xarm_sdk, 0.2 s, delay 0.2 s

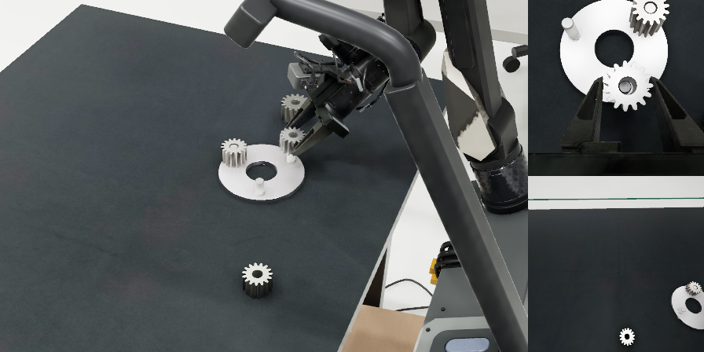R 278 47 50, 59 43 -68, 60 -80 2, 41. Camera -55 1006 841, 28 -71 -65, -93 -37 0
arm.set_servo_cartesian([277.8, 46.9, 50.1, 178.5, -47.1, 38.1])
arm.set_gripper_position(371)

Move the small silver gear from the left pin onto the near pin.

arm.set_servo_cartesian([278.4, 47.6, 46.1, 179.2, -46.6, 37.6])
arm.set_gripper_position(0)
